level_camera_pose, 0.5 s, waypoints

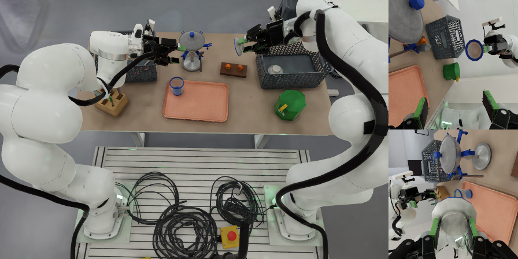R 202 791 771, -86 50 10, 50 87 -4, 40. L -41 813 741, 95 31 10, 32 -94 -13, 81. Camera 1047, 1 89 45, 100 -1 0
R550698443414550510550587496040 L490703435595531510532406487081

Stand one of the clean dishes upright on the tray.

R520695432402507517507600499000 L501695434599500515500400500081
